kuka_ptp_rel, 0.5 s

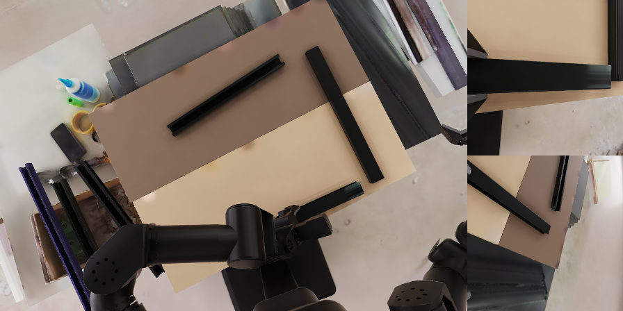R joints 6 -39 -52 -117 11 57 96, 360 -534 217, 71 41 -58, 50 -87 0, 107. L joints -84 16 -100 -124 108 48 38, 207 -127 61, 4 -50 -87, -100 -8 0, 37. Camera 396 -24 919, 5 1 -100, -35 -94 -3

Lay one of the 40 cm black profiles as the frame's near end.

L: PTP_REL {A1 1.17, A2 -0.02, A3 -0.84, A4 0.46, A5 -1.90, A6 -0.22, A7 -0.48}
L: GRIP(0.0)
